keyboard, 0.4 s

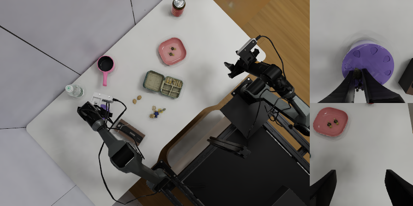R 348 1205 271, -43 78 45, 73 1 68, 68. L -273 1368 39, 0 100 0, 98 0 -19, 12. Camera 1436, 0 100 6, 100 0 0

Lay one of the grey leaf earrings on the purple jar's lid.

L> f1 x5
